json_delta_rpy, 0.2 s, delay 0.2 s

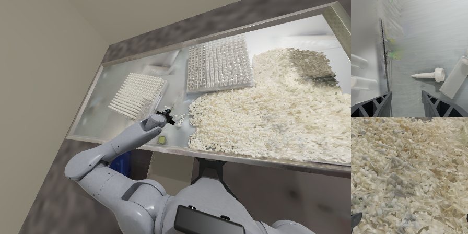R 250 -492 206, 69 42 -59, 51 -86 -1, 82. L 425 291 85, 54 8 -84, -43 -83 -35, 25. Camera 182 -4 725, 32 34 -88, 12 -94 -32

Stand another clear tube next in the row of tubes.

{"left": {"position": {"x": 3.5, "y": -15.9, "z": -1.1}, "rotation": {"roll": 4.1, "pitch": 6.6, "yaw": -2.7}, "grip": 0.29}}
